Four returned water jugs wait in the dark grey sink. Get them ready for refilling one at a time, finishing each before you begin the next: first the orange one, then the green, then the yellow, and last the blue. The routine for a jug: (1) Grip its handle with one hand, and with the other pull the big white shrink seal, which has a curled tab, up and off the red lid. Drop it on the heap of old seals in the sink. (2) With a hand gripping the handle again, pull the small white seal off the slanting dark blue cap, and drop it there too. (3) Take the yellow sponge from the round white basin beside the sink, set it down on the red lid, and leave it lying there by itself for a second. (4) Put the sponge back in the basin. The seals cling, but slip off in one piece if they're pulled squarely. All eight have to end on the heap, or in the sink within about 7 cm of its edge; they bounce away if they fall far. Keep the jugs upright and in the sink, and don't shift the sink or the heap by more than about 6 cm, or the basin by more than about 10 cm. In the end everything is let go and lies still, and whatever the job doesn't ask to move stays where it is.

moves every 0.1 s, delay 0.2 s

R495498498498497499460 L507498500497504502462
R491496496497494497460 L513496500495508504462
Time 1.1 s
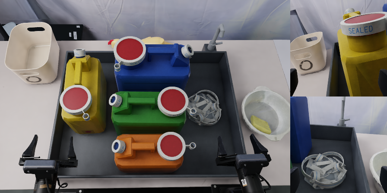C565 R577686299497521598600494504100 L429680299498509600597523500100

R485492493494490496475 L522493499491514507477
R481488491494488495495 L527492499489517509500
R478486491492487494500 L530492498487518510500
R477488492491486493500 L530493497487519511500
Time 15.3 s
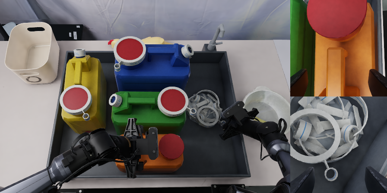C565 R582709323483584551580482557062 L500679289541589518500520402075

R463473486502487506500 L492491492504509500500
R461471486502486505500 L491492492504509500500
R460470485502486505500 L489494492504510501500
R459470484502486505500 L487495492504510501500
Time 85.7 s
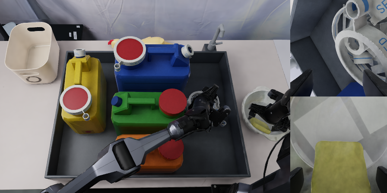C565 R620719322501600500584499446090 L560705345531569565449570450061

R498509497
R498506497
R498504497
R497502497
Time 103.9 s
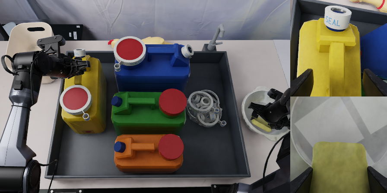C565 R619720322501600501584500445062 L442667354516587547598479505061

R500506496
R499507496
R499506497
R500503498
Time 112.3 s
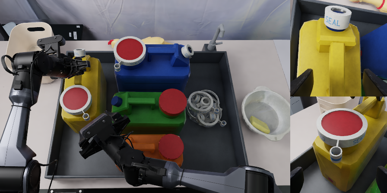C565 R462669306444552565575500566090 L442667354516587547598479505061

R499497498
R500498499
R500498501
hold
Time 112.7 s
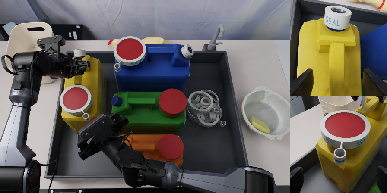C565 R461668305443551564575500566090 L442667354516587547598479505061

hold
hold
hold
hold
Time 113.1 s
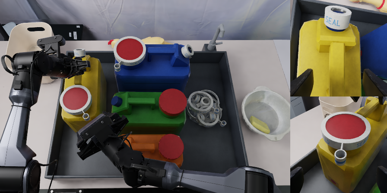C565 R461667305443551564575501566090 L442667354516587547598479505061

R496504505501500500495 L501505503
R492507510501500500495 L501510506
R488510513500500500492 L502514509
R488510515500500501492 L502515509
R490508516500500501492 L502514508
R493505512500500501492 L502510506
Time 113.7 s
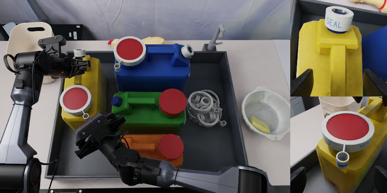C565 R459669306443551565575499567083 L442668355516587547598479506061

R494503510500499501492 L503508505
R494503509500499501492 L503508504
R494503509500500501492 L503508504
R494503509500500501492 L503509504
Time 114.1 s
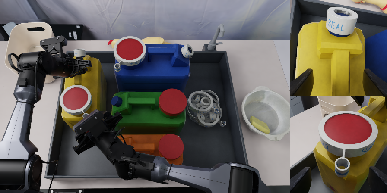C565 R456672310443550565575499566069 L442672357515587547598479506061

R495503509 L504509504
R495503509 L504508504
R497502507 L503506503
R498501505 L503504502
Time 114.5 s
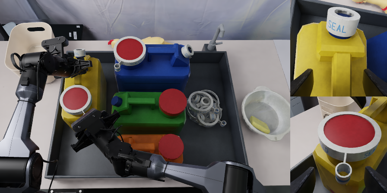C565 R454673312443550565575500566060 L442674358515587547598480507061

R499500504 L503503501
R500499504 L503503500
R500499504 L503503500
R500499503 L503503500
R500499503 L502501500
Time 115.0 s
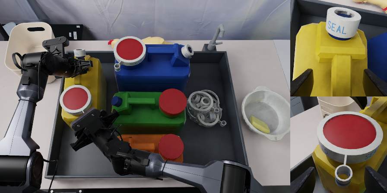C565 R453674313443550565575500566060 L442674359515587547598480507061

L502500500
hold
hold
hold
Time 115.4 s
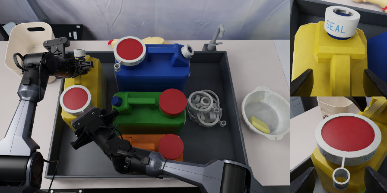C565 R453674314442550565575500566060 L442675359515587547598480506061

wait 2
R500501500500500500460 L500500500500500500460
R500501499500500500460 L500500500500500500460
R500500499500500500460 L500500500500500500460
R500500500500500500475 L500500500500500500473
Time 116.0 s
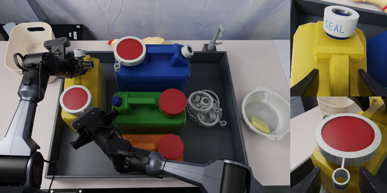C565 R453674314442550565575500566036 L443675359515587547598479506037

R500500499500500500482 L499500500500499500477
R500500499500500500482 L499500500500499500477
R500500500500500500482 L499500500500499500477
R500494500
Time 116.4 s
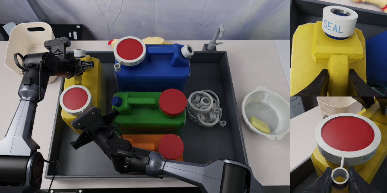C565 R453674314442550565575500566019 L443675359516587547598479505024

R500488499
R500482499
R500477499
R506475495
R511474491
R524473487503501503490
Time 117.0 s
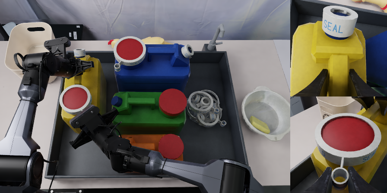C565 R453672314443552564575500566019 L443675359516587547598479505024

R536477484503503503490
R537485485503504502490
R539486494504504503490
R541485501505505503490
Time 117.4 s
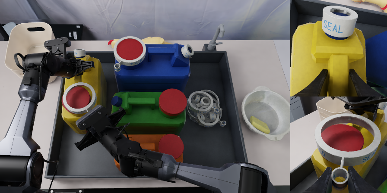C565 R460665311442548566575500566019 L443675359516587547598479506024

R541484505506505504490
R540482513507506505490
R541482520507506505490
R539483521506506505490
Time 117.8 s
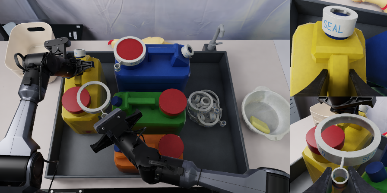C565 R472661310443543571578498563019 L443675359516587547598479506024

R538485522506506505490
R538488522505506505490
R537490522505506505490
R538491522504506505490
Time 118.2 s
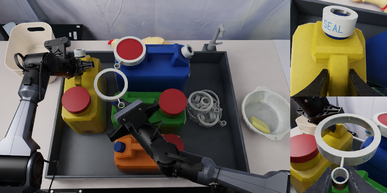C565 R484656317447535577582498558019 L443675359516587547598479506024

R540492522503506504490
R539493520502506504490
R541494519502507504490
R542495517501507504490
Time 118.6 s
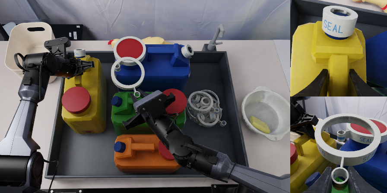C565 R496654325450530581585500552019 L443675359516587547598479506024

R542495516501507503490
R543495513500506503490
R544495512500506503490
R542496510500506503490
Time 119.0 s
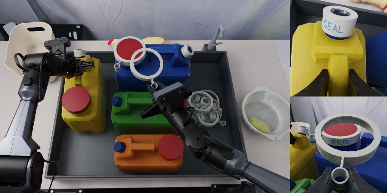C565 R509653332455527585589503546019 L443675359516587547598479506024

R543497508500505503490
R544498506499505503490
R543499505499504503490
R543501502499504503490
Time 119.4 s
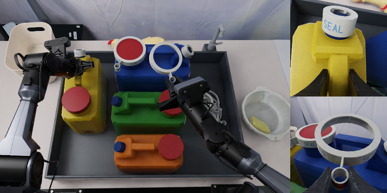C565 R521652335460526588591505541019 L443675359516587547598479506024

R544503500498504503490
R542504498498504503490
R541508496497504503490
R540513493496504503490
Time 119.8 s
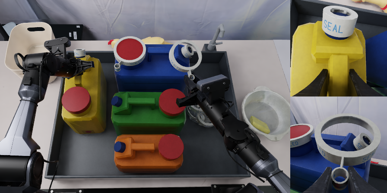C565 R535652337463527589593509536019 L443675359515587547598479506024

R538515492496503502490
R533523491494503501490
R529528491493502501490
R525531491492502500490
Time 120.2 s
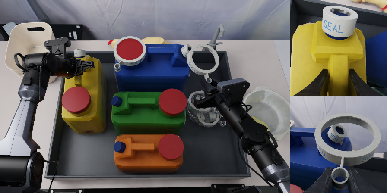C565 R551657336467530590594514530019 L443675359515587547598479506024

R520535491491501499490
R516538492491500499490
R513539493491499499490
R509543494490498499490
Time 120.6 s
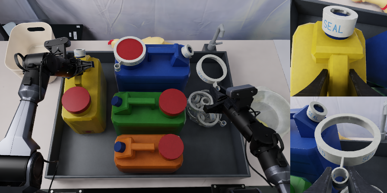C565 R559667334470538587595516526019 L443675359515587547598479506024

R506545495489499499490
R505544495489499499490
R503545495488498499490
R501543495488498499490
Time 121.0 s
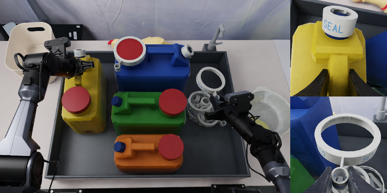C565 R562681332469549581595516527019 L443675359515587547598479506024

R500539495490498499490
R500530496492499500490
R500525496494499500490
R499521497495499500490
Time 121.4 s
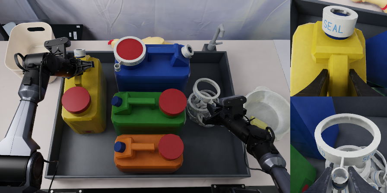C565 R563694330468560574595517527019 L443675359515587547598479506024

R499519497495499500490
R499516497496500501490
R499513497496500501490
R499512497497500501490
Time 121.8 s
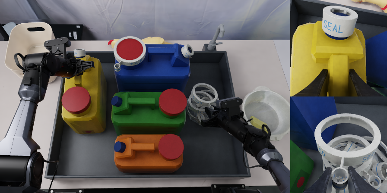C565 R563699330468563570594517528019 L443675359515587547598479506024

R499512497497500501490
R499512497
R499511497497500501490
R499508498
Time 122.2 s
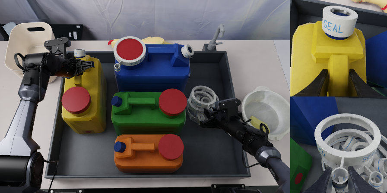C565 R563703329467566568594518528019 L443675359515587547598479506024

R499505498
R499503498
R499502498
R499502498
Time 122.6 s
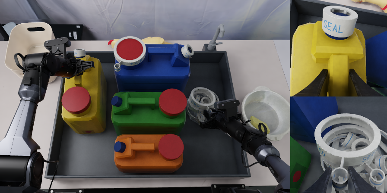C565 R563705329467567567594518528019 L443675359515587547598479506024

R499502498
R499502498
hold
hold
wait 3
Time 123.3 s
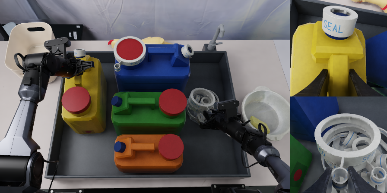C565 R562705328467567566594519528019 L443675359515587547598479506024

hold
hold
R500500500500500500540 L500500500500501500540
R500500500500500500540 L500500500500500500540
R500500500500500500536 L500500500500501500540
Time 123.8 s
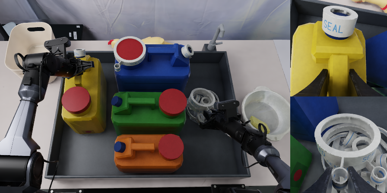C565 R562706328467567566594519528019 L443675359515587547598479506024

R500500500500500499516 L500499501500501500524
L500499501500501500510
hold
hold
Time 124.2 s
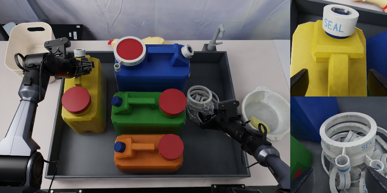C565 R562706328467567566594519528062 L443675359515587547598479506074

hold
hold
R502496500 L499494496
R502491499 L498489493
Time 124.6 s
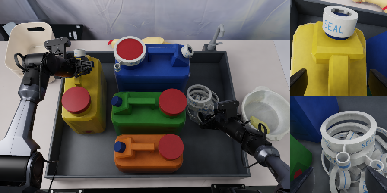C565 R562706328467567566594519528062 L443675359515587547598479506076

R502485500501500500500 L498484490
R502480502503500499500 L498480489
R500472513508504499500 L498482491
R499465523511507500500 L498485493
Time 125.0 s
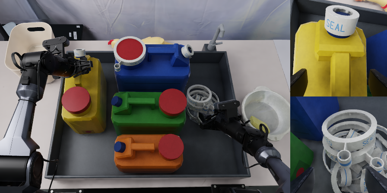C565 R562705327467568565594520527062 L442674358516587546598479506076

R498465526512508500500 L499489495
R499463528512508500500 L499490497502501499500
R498461529512508500500 L499490498
R498458530513509500500 L499490498502502500500
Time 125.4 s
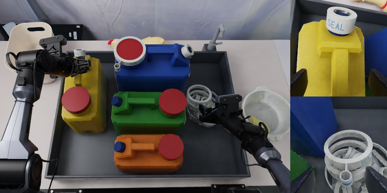C565 R561696333471562573596519522062 L442671357516587546598479506076

R499469521509506500500 L500491498
R499469520508506500500 L500492498
R498466522507506500500 L500492499502501499500
R497460526508507501500 L500492499
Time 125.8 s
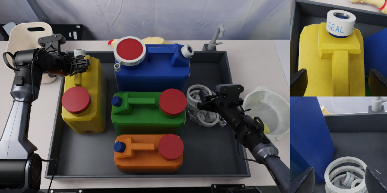C565 R561686341477553581597517516062 L441669357516587547598479504076

R498471519506505500500 L500494499
R498472518505504501500 L500493499501502499500
R497470520505505501500 L500493500
R496463524506505501500 L500493500502502500500
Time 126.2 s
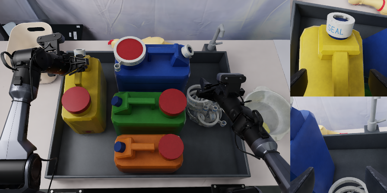C565 R560675348482547586598518511062 L441668357517586547598479503076

R497471518504504501500 L500497500
R496471517503504501500 L500498501501502500500
R494469519502504501500 L499497502
R492463522502503501500 L499496503501502499500
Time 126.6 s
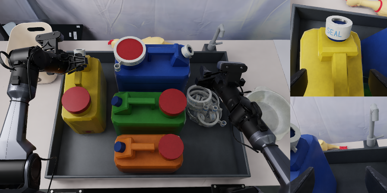C565 R558666354486542590598519506062 L441666357518586548598479501076

R493472516 L500498502
R486475514500500501500 L500499501
R479475514498499502500 L500498502501502499500
R474470517498498502500 L499498503
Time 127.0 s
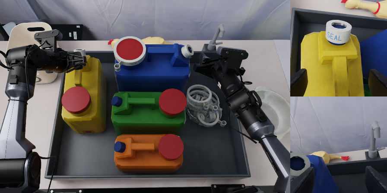C565 R556657360489540591598521503062 L440665359520585549598478499076

R468472514497497502500 L499497503501503499500
R463477512496496502500 L499498504
R462481509496496502500 L500498503501502500500
R461485507496496502500 L500498503501502500500
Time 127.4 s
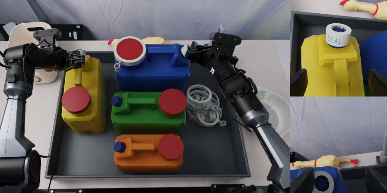C565 R549650365486543589597524503062 L440665360521584550597477497076

R459487505496496502500 L500498504501503499500
R459488504496497503500 L500498504501503499500
R458489502496497504500 L500498504
R457490501496497504500 L500498503501502499500
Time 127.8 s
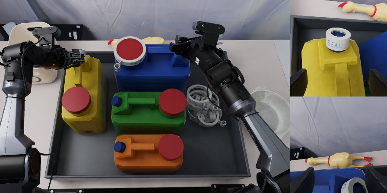C565 R534645368481548586596527506062 L439664361523583551597477494076

R459491500496497504500 L500498503501502499500
R458492497496496504500 L500499504502502499500
R458494494495495505500 L500498504502502500500
R458494493495495505500 L500498505502502500500
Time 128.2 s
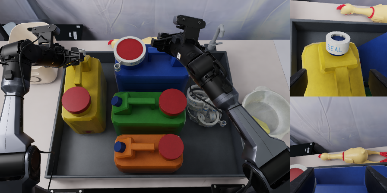C565 R519643368476552582595531508062 L439663362524582551597477492076

R458495490495494506500 L499498506502502499500
R458497488496493506500 L499498506502502499500
R459497487496493506500 L500498506502502499500
R459497485495494507500 L500498505502502500500
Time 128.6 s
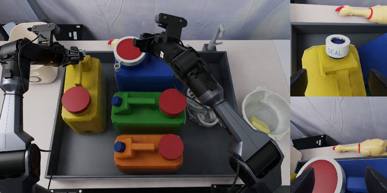C565 R505643365468556577592537511062 L438663364526582552597477489076

R459497483495495507500 L500498505502502500500
R461497482495495508500 L500498505502502499500
R461498481495496507500 L500498505503502499500
R461498480494496507500 L500498505503501499500
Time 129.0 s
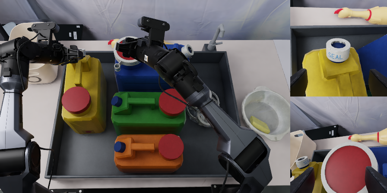C565 R491643360459558570588544515062 L438663365527581553596477486076

R463497480494497507500 L500498506
R463499479493498506500 L500499506502501500500
R463501477492499506500 L500499506
R465503477492500505500 L500499506503501499500
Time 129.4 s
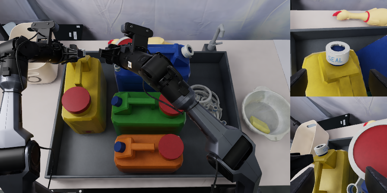C565 R479644354452560564584552514062 L438662366528580553596477484076

R465508479491500506500 L500499506
R465511481491499507500 L500499506503501499500
R466513483492499508500 L501501505
R467517491492498510500 L501501505
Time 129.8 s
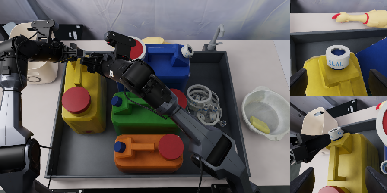C565 R467646346449563558582557510062 L438662368529579554596477482076

R468517497493498511500 L501501505
R469514502495497512500 L501500505502501500500
R475509503498498510500 L501499504
R480504506500498509500 L501498504
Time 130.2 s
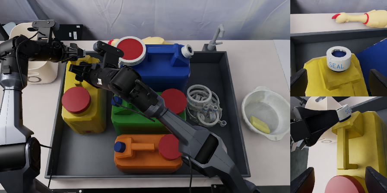C565 R457654342443566550577563504062 L438663369530578554595477481076

R484501507501499508500 L501499504
R486501508501499508500 L501499504
R489499508501500507500 L501499504
R491497508501500506500 L501499503
